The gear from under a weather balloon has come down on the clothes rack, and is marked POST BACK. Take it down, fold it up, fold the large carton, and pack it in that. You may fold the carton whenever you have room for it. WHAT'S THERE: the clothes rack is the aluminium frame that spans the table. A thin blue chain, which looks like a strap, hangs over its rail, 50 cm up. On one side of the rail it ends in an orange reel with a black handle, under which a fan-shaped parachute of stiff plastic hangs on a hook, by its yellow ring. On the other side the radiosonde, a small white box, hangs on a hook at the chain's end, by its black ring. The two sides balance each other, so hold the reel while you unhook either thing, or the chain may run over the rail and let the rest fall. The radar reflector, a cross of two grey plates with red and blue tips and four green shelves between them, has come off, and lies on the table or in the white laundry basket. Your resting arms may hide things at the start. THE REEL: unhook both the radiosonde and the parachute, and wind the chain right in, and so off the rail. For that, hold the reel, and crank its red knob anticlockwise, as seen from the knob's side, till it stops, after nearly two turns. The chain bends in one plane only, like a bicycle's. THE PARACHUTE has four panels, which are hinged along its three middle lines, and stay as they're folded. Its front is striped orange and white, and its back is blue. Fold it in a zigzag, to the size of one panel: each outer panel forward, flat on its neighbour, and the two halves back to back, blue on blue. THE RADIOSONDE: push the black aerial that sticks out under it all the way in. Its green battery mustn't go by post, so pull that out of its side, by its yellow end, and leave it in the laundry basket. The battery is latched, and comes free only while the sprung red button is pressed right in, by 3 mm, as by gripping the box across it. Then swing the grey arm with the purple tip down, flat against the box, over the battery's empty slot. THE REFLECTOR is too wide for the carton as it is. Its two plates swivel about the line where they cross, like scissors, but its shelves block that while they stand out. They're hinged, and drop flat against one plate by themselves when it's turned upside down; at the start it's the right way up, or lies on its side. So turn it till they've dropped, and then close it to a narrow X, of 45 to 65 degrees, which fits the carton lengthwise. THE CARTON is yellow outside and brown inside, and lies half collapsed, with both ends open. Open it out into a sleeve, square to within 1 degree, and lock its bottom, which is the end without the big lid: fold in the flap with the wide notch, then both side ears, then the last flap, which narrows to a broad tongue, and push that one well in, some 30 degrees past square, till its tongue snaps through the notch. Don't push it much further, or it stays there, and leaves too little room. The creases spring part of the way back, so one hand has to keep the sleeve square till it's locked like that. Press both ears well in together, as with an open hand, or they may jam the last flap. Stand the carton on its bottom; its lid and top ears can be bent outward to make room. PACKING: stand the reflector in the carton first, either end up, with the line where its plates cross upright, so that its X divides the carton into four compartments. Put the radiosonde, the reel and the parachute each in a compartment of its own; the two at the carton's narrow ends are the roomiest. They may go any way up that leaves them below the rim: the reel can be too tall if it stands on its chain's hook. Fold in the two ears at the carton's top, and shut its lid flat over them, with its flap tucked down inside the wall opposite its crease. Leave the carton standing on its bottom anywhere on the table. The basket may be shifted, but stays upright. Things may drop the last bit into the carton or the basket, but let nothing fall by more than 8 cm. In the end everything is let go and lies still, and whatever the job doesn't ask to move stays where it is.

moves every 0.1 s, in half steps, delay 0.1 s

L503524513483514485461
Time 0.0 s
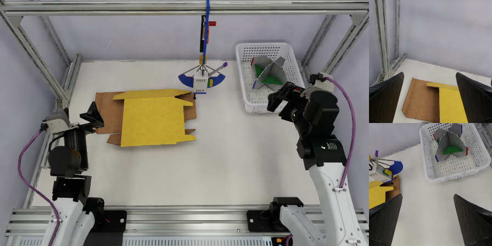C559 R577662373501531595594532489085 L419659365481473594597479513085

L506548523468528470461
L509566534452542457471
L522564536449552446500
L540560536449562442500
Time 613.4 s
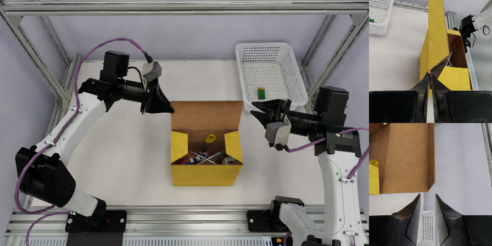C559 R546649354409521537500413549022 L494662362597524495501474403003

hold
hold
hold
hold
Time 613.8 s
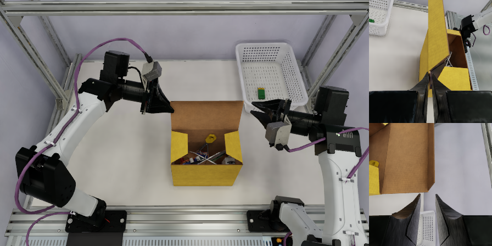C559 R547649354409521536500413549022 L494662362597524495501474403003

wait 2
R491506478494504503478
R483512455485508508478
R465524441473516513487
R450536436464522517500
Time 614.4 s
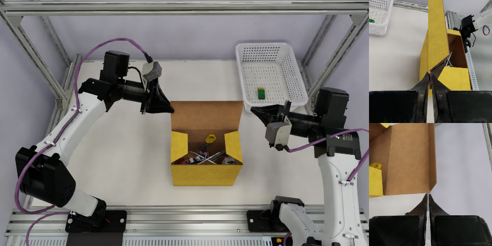C559 R545649351409520537503415553000 L494662362597524495501474403003

R445542449456530520500
R450542470450540522500
R456544489445548523500
R461542493447556524500
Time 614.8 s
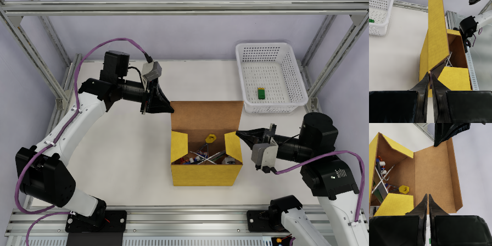C559 R534655335408521532507426566000 L494662362597524495501475403003

R466536496449562525500
R466532500450566526500
R468528506451568529500 L500500487516500499498
R465526507453570530500 L500498473534500500498
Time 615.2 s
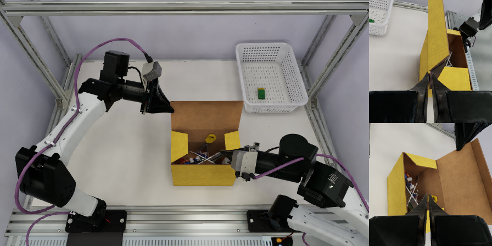C559 R524662325410526534516446582000 L494662362597524495501475403003

R461528505453570530500 L500498462549498501498
R454530501452568532500 L500500457557498503498
R451528495453566534500 L499504459556496504498
R451526490454564537500 L500506462555496503498
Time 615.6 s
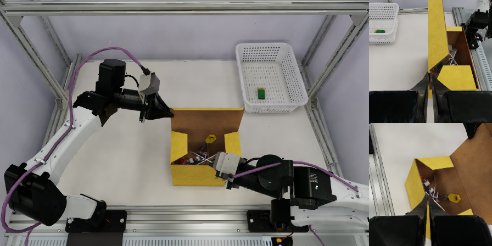C559 R516668319416531544534466588000 L494661357597523500500500400003

R448522482453560539500 L499510463555494503498
R447520477454556541500 L499514463555494503498
R464502491465546536500 L500518466555494503498
R480482503480536535500 L499520468553494503498
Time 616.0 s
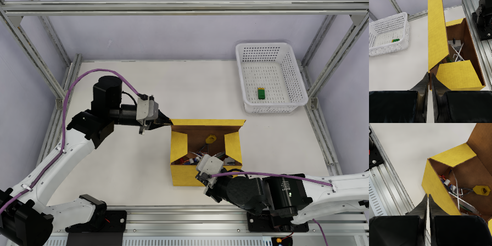C559 R507677313424538553552487585000 L494662350597523506499530405003

R494464515491528531500 L499522472553494503498
R499454515496522529500 L499524472553494503498
R498458512499516524500 L499528475553494503498
R499460511500514522500 L499530477555492502498
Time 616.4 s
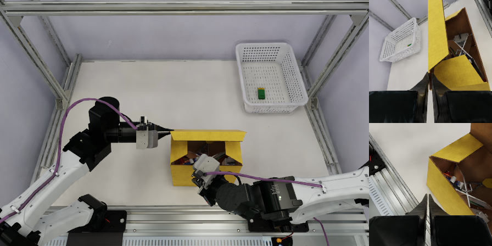C559 R506679313427539557559494580000 L494665344597520513499557418003

R497462510501512521500 L498532481555492502498
R499462511501512521500 L498534483555492502498
R499464511503512520500 L497536487554492501498
R499464511503512520500 L498538490554492501498
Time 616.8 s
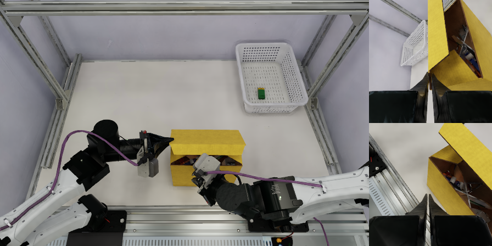C559 R506679313427538557560495580000 L494669338597515518499579438003

R499464511503512520500 L499526497538492501498
R499466511502512519500 L498514504520492501498
R499466511502512519500 L497500510506492501498
R500468509502510517500 L496498512502494501498
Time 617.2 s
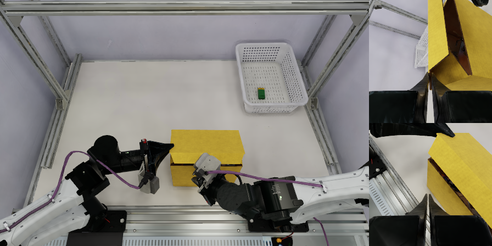C559 R506678313427537557560496580000 L494673336597511520500589455003

R498474508502510514500 L496498512502494501498
R499476506503508513500 L496498512502494501498
R499478506503508513500 L499498511502494501498
R498478508503508513500 L500498509502494501498
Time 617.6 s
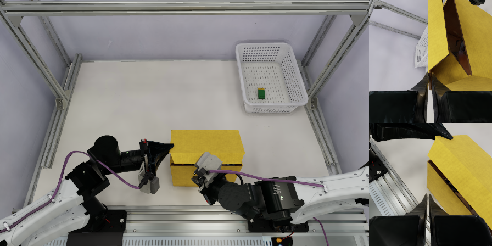C559 R505677313427536558561497579000 L494673336597511520500589455003

R500478509501508512500 L499498511502494501498
R500480509502508510500 L496498512502494501498
R501480507502508510500 L496498512502494501498
R501480507502508510500 L496498512502494501498
R500480509502508510500 L499498511502494501498
R500480509502508510500 L500498509
R500480509502508510500 L498498508
R501480507502508510500 L497498510502494501498
R501480507502508510500 L497498510
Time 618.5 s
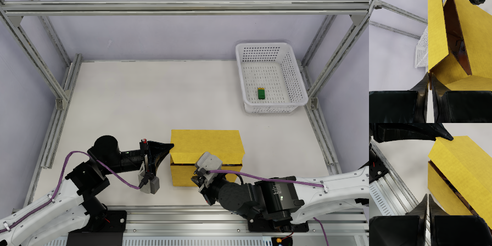C559 R505677313427535558561497579000 L494673336597511520499589455003

R501482507502508510500 L497498510
R499482506502506510500 L497498510502494501498
R500482504502506510500 L497498510502494501498
R500482504502506510500 L497498510502494501498
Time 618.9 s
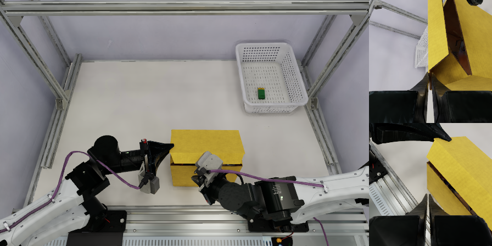C559 R505676314427535559562497578000 L494673336597511520499589455003

R500484504501506507500 L497498510502494501498
R500486504501506507500 L497498510502494501498
R500486504501506507500 L497498510502494501498
R500486504501506507500 L497498510
R500486504501504507500 L497498510
R500486504501504507500 L497498510
R500488504501504507500 L498498508
R500488504501504507500 L498498508
R500488504501504507500 L498498508
R500488504501504507500 L497498510
R500488504501504507500 L497498510
R500488504502504505500 L498498508
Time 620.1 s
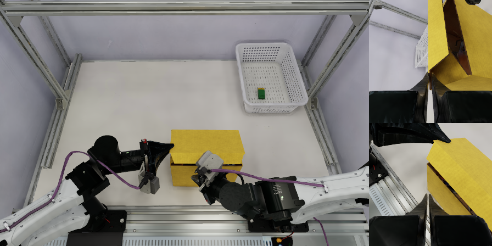C559 R505675314427533559563499578000 L494673336597511520499589455003

R501492503 L498498508
L498498508
L498498508
L498498508
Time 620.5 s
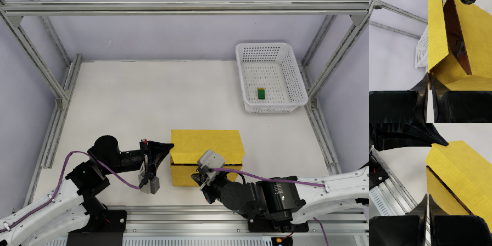C559 R505674314427532560564499577000 L494673336597511520499589455003

L497498510
R486488506498502499500 L498498508
R472478515 L499498506
R461468523497504496500 L497498505503496499498
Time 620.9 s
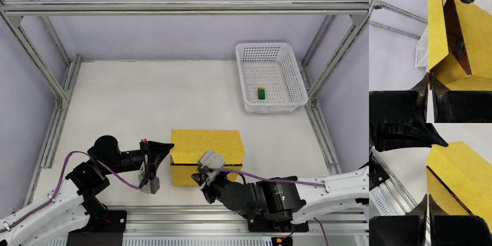C559 R505672314427531561564500577000 L494673336597511520499589455003

R455474526497504494500 L497500505504494500498
R467492517496500491500 L497500505504496500498
R477500515496496491500 L497500505504496500498
R485506517497496489500 L497500505
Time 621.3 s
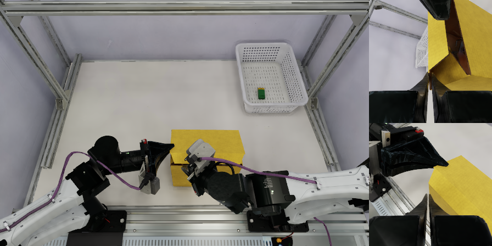C559 R498667318429531563567501574000 L494673336597511521499590456003

R492502525497496492500 L497500505
R493510526500496491500 L497500505
R499520520500494491500 L497500505
R497522514500492491500 L497498505
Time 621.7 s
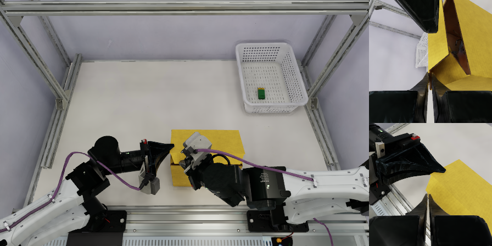C559 R497666321430532564568502573000 L494673336597511521499590456003

R496524512499492493500 L497498505
R497526510499492493500 L497498505
R499532511501494494500 L497498505
R499540506500494491500 L497498505
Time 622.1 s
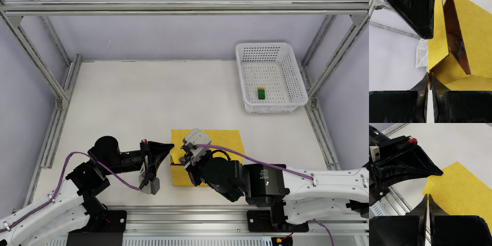C559 R497666323430532563567502574000 L494673336597511521499590456003

R500540504500494491500 L497498505
R501534503500494491500 L497500505
R501528503501494494500 L497500505
R502528501501496494500 L497500505
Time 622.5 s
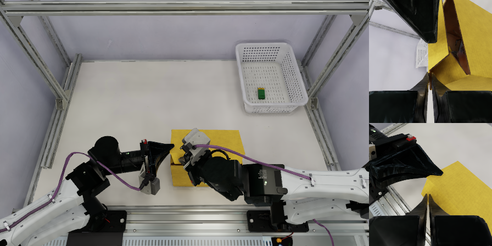C559 R496668324429533563567502574000 L494673336597511521499590456003

R504528502499496493500 L497500505
R504524502499496493500 L497500505
R503524504499496493500 L497500505
R504524502499496493500 L497500505
R504524502499496493500 L497500505
R504524502499496493500 L497500505
R504524502499496493500 L499500506
R504524502499496493500 L499500506
R504524502499496493500 L497500505
R504524502499496493500 L497498505
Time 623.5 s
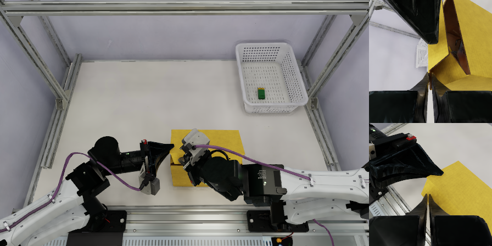C559 R496668324429533562567502575000 L494673336597511521499590457003

R504522502501496494500 L497498505
R503516499 L497498505
R503512499 L498498504
R503512499 L498498504
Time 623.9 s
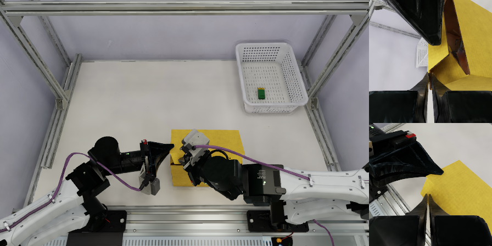C559 R496669324428533562566501575000 L494673336597511521499590457003

R503512499 L498498504
R504512500 L497498505
R504512500 L499498506
R504512500 L500500504
R504512500 L498498504
R504512500 L498496504
R503512499 L498496504
R504512500 L498498504
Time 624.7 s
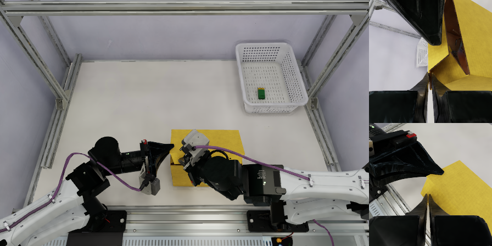C559 R496670324428533561565501576000 L494674336597511521499590457003

R504518502502500496500 L499494502
R504524505503500499500 L498490499
R504524505 L497492501
R503528506 L499490497
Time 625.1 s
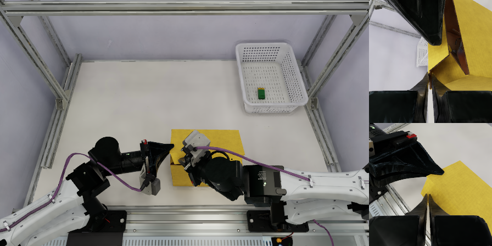C559 R496670324427531561565502576000 L494674336597512522499591458003

R503532511503500495500 L500490496
R503534511503500495500 L499488493
R506534514505502494500 L500486491
R506536519506502492500 L500484487495500497498
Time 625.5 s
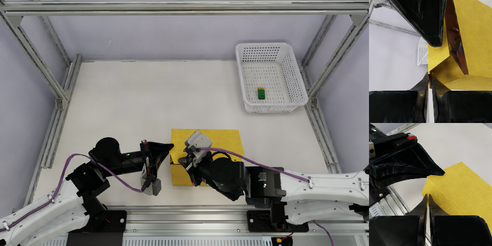C559 R496670325425527561564504577000 L494674336596512524498591459003

R509536522505504491500 L501484485494502495498
R510536521504504488500 L503484486494502495498
R511532517502506488500 L503484486494504495498
R512532515503508486500 L506484485494506495498
